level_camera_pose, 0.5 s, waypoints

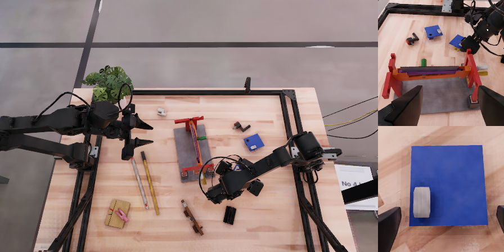R 198 998 257, 25 87 43, 85 1 -52, 79. L -140 748 326, 84 54 6, 7 -1 -100, 45. Camera 1029, -1 90 43, 100 1 0
R550750314525587543585501448079 L465687332584554506507499400045

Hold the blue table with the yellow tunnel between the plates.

R550751315525587543585501448079
